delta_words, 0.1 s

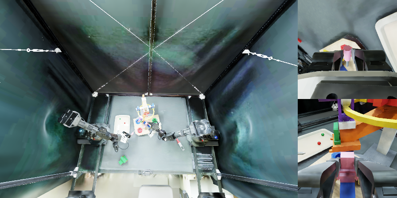R 8 1120 297, -73 31 61, 64 -1 77, 19. L -136 1141 200, 61 77 17, -72 46 52, 13. Camera 1240, 2 90 44, 100 -2 0

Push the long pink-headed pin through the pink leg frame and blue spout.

R right 4 up 3 near 2 ccw 1 tipright 1 close 19 L right 0 tipaway 0 close 13
